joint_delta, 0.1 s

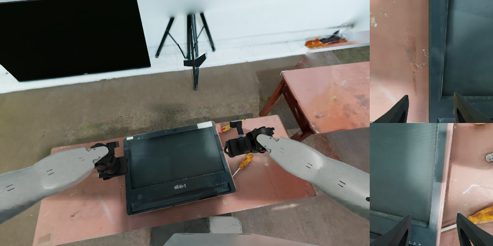R joints -17 -49 53 107 -97 -47 -41, 436 -134 150, 18 29 -94, 27 -93 -24, 51. L joints 25 71 -70 -110 126 27 -55, 342 333 128, -1 -1 -100, 21 -98 0, 49. Torso joints -363. Base. Camera 162 62 898, 47 0 -88, 0 -100 0

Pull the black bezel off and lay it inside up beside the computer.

R440509571489449524473499 L500500500500500500500501 B500500500
